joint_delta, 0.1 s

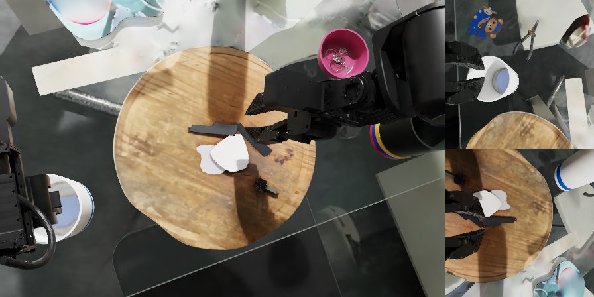R joints -46 -50 88 -118 -55 45 -11, 287 -61 101, 19 42 -89, 91 -40 0, 21. L joints -27 74 -52 -123 135 48 75, 252 294 197, 1 10 -100, -11 -99 -10, 14. Camera 203 141 867, 7 -18 -98, -32 -94 15

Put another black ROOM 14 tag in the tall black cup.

R506522509527524473514499
